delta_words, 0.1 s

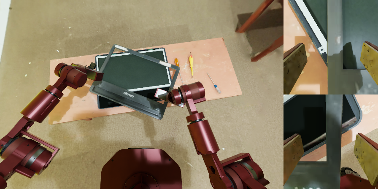R 145 733 185, 8 97 23, 93 1 -37, 55. L -262 735 339, 15 91 38, 93 0 -36, 60. Base. Head 0 74. Camera 817, 0 96 27, 100 -1 0

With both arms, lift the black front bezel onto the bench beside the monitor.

R right 2 down 4 near 1 tipaway 1 tipright 1 close 9 L right 3 down 4 away 2 close 8 B500500500 E500499
